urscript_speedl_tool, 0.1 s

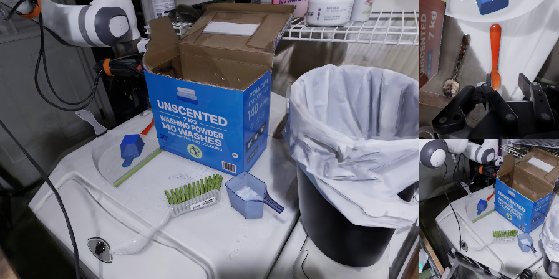R -255 352 751, -1 100 5, -96 -2 28, 51. Camera 443, -4 57 82, 100 8 0

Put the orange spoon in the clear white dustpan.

speedl(in_tool([0.002, -0.005, 0.000, 0.00, 0.00, 0.00]), a=5)
rq_move(106)
